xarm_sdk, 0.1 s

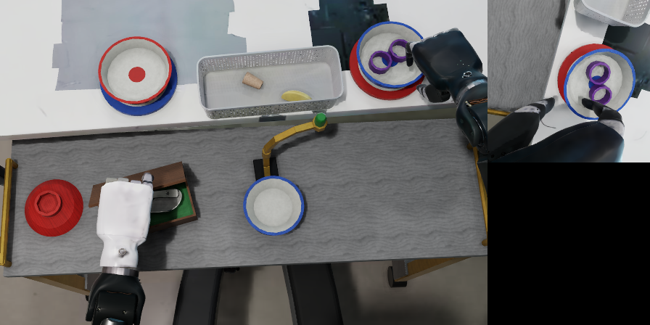R 580 -278 89, 17 7 -98, 93 33 19, 34, tips -3 89 169, -4 146 178, -13 98 123, -34 102 116, -48 104 110. L 410 183 8, 40 10 -91, 89 -28 36, 27, tips 3 121 132, 1 175 138, 10 127 91, 27 127 89, 49 130 87. Camera 172 20 1004, 28 -1 -96, -4 -100 0
right.set_servo_cartesian([579.8, -277.7, 88.9, 169.1, -0.5, 109.6])
right.set_gripper_position(297)
right.move_thumb(-3.1, 89.2, 169.2)
right.move_index(-3.8, 145.8, 177.8)
right.move_middle(-13.3, 97.9, 123.1)
right.move_ring(-33.6, 101.5, 116.1)
right.move_little(-48.0, 103.6, 109.9)
left.set_servo_cartesian([409.8, 183.2, 7.8, 158.2, -11.7, 77.3])
left.set_gripper_position(294)
left.move_thumb(2.8, 120.9, 132.5)
left.move_index(0.7, 174.9, 137.8)
left.move_middle(9.7, 127.0, 90.7)
left.move_ring(27.3, 127.2, 89.3)
left.move_little(48.8, 130.0, 87.0)

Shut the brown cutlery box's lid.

right.set_servo_cartesian([579.8, -277.8, 88.8, 169.2, -0.5, 109.6])
right.set_gripper_position(279)
right.move_thumb(-3.1, 88.5, 169.4)
right.move_index(-3.8, 146.2, 177.8)
left.set_servo_cartesian([386.7, 181.2, -22.1, 153.2, -7.7, 77.6])
left.set_gripper_position(321)
